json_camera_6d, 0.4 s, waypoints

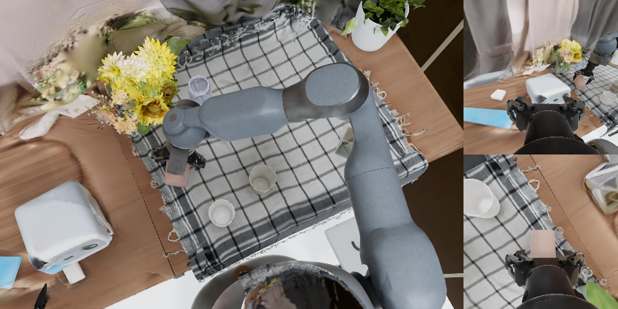R -158 35 1202, -18 32 93, -98 -19 -12, 103. L -447 277 880, -1 -60 80, 100 -4 -1, 103. Camera 1184, 0 -30 -95
{"right": {"position": [-0.158, 0.035, 1.202], "rotation": [-0.136, 0.928, -0.348, -0.975, -0.187, -0.119], "gripper": 0.103}, "left": {"position": [-0.447, 0.277, 0.880], "rotation": [-0.044, -0.801, -0.597, 0.999, -0.044, -0.015], "gripper": 0.103}}

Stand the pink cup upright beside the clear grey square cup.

{"right": {"position": [-0.158, 0.034, 1.202], "rotation": [-0.140, 0.927, -0.348, -0.975, -0.191, -0.118], "gripper": 0.062}, "left": {"position": [-0.447, 0.278, 0.880], "rotation": [-0.043, -0.801, -0.597, 0.999, -0.043, -0.014], "gripper": 0.103}}
